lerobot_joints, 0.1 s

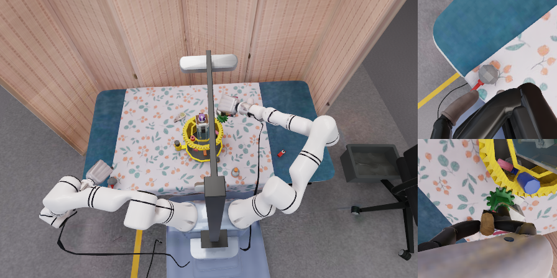R joints 60 -54 37 -93 -19 -1 -91, 499 -108 255, 17 -8 -98, 45 89 0, 17, tips -7 99 116, -21 114 146, -26 82 95, -39 82 75, -57 86 66. L joints -19 -57 31 -64 98 93 21, 251 524 139, 10 12 -99, 76 -65 0, 22, tips 15 94 114, 38 122 139, 39 81 90, 54 82 79, 65 87 60. Camera -183 14 1245, 48 -2 -88, -6 -100 -2
{"right_j1.pos": 59.5, "right_j2.pos": -54.0, "right_j3.pos": 36.7, "right_j4.pos": -92.9, "right_j5.pos": -19.3, "right_j6.pos": -1.4, "right_j7.pos": -91.4, "right_grip.pos": 17, "right_thumb_x.pos": -7.1, "right_thumb_y.pos": 99.2, "right_thumb_z.pos": 116.1, "right_index_x.pos": -21.4, "right_index_y.pos": 114.5, "right_index_z.pos": 146.4, "right_middle_x.pos": -26.5, "right_middle_y.pos": 82.1, "right_middle_z.pos": 94.8, "right_ring_x.pos": -39.4, "right_ring_y.pos": 82.3, "right_ring_z.pos": 75.3, "right_little_x.pos": -56.5, "right_little_y.pos": 86.3, "right_little_z.pos": 66.3, "left_j1.pos": -19.4, "left_j2.pos": -57.4, "left_j3.pos": 31.0, "left_j4.pos": -64.3, "left_j5.pos": 98.0, "left_j6.pos": 92.8, "left_j7.pos": 20.5, "left_grip.pos": 22, "left_thumb_x.pos": 14.9, "left_thumb_y.pos": 94.4, "left_thumb_z.pos": 113.5, "left_index_x.pos": 37.7, "left_index_y.pos": 122.0, "left_index_z.pos": 139.1, "left_middle_x.pos": 38.9, "left_middle_y.pos": 81.4, "left_middle_z.pos": 89.9, "left_ring_x.pos": 54.2, "left_ring_y.pos": 82.2, "left_ring_z.pos": 78.6, "left_little_x.pos": 65.1, "left_little_y.pos": 87.1, "left_little_z.pos": 60.3}

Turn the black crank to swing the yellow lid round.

{"right_j1.pos": 61.1, "right_j2.pos": -53.5, "right_j3.pos": 35.1, "right_j4.pos": -94.6, "right_j5.pos": -18.6, "right_j6.pos": 0.5, "right_j7.pos": -90.6, "right_grip.pos": 7, "right_thumb_x.pos": -7.1, "right_thumb_y.pos": 99.1, "right_thumb_z.pos": 116.1, "right_index_x.pos": -21.4, "right_index_y.pos": 114.4, "right_index_z.pos": 146.3, "right_middle_x.pos": -26.5, "right_middle_y.pos": 82.1, "right_middle_z.pos": 94.8, "right_ring_x.pos": -39.4, "right_ring_y.pos": 82.3, "right_ring_z.pos": 75.3, "right_little_x.pos": -56.5, "right_little_y.pos": 86.3, "right_little_z.pos": 66.3, "left_j1.pos": -19.4, "left_j2.pos": -57.4, "left_j3.pos": 31.0, "left_j4.pos": -64.3, "left_j5.pos": 98.0, "left_j6.pos": 92.8, "left_j7.pos": 20.5, "left_grip.pos": 27, "left_thumb_x.pos": 14.6, "left_thumb_y.pos": 94.8, "left_thumb_z.pos": 112.7, "left_index_x.pos": 37.7, "left_index_y.pos": 121.2, "left_index_z.pos": 138.9, "left_middle_x.pos": 38.9, "left_middle_y.pos": 81.4, "left_middle_z.pos": 89.9, "left_ring_x.pos": 54.2, "left_ring_y.pos": 82.2, "left_ring_z.pos": 78.5, "left_little_x.pos": 65.1, "left_little_y.pos": 87.1, "left_little_z.pos": 60.3}
